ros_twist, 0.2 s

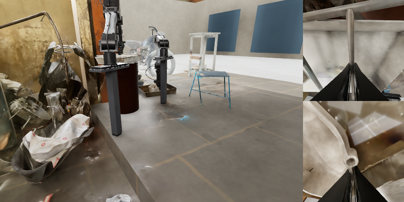R 166 -555 56, -1 1 -100, -98 -19 1, 7. L 262 -79 432, -3 1 -100, 21 -98 -2, 10. Camera -615 963 495, 47 -82 -32, -87 -50 -2

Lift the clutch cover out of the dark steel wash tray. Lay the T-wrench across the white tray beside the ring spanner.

right_twist: {linear: {x: 0.000, y: 0.000, z: 0.000}, angular: {x: 0.00, y: 0.00, z: 0.00}}
right_gripper: {position: 0.000}
left_twist: {linear: {x: 0.000, y: 0.000, z: 0.000}, angular: {x: 0.00, y: 0.00, z: 0.00}}
left_gripper: {position: 0.000}
